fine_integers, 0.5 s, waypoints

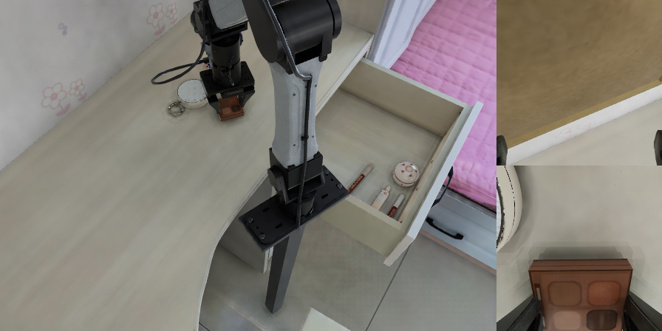R 281 -339 239, -1 0 -100, -27 -96 0, 54. L 278 250 545, 85 0 -53, -1 -100 -1, 98. Camera -240 -36 946, 44 -30 -85, -56 -83 0
28149,-33890,23857,-31120,4234,105,5386,27755,25049,54518,-27430,229,-15178,9820

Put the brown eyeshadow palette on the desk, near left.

27616,-33733,23654,-31086,4302,22,1294,27760,25057,54538,-27422,228,-15186,9820
